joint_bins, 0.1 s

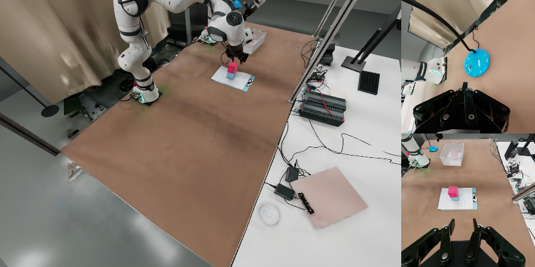R joints 6 9 14 -109 33 124 -88, 559 -201 309, -2 53 -85, 100 3 -1, 52. L joints 23 28 34 -120 1 100 -99, 147 873 100, -56 -45 -69, 12 78 -61, 0. Camera 857 -1151 898, -30 48 -82, 86 51 -1

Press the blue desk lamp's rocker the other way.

128 128 128 128 128 128 128 152 128 129 129 128 128 128 127 0
